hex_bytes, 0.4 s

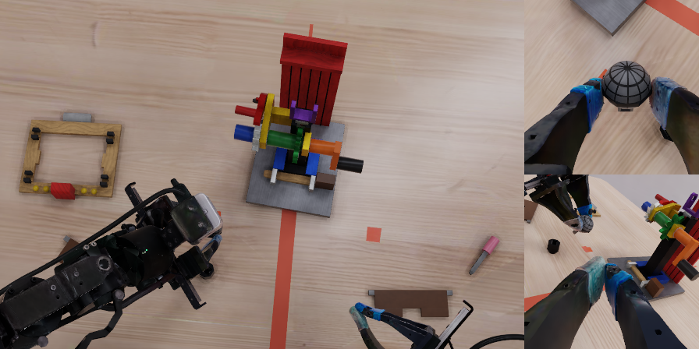R 107 773 110, -75 1 66, 61 -35 71, 0. L -69 844 226, 55 69 47, 53 14 -83, 32. Camera 909, 0 94 33, 100 0 0

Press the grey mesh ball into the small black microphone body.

80E8018057F68047FEFFF7DB8F6714A91BE157EFFF
